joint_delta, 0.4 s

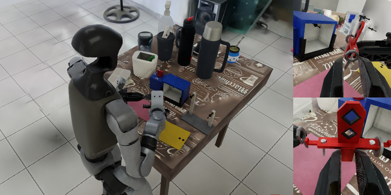R joints -6 -24 19 -36 16 38 23, 251 -1 83, 57 76 -31, 80 -60 -1, 14. L joints -32 63 -98 -22 -35 -53 42, 212 46 100, 81 -59 -1, -56 -77 31, 17. Camera -240 -574 864, 43 56 -71, 79 -61 0

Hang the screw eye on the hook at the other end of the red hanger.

R500500500500500500500486 L506499495491503502501496
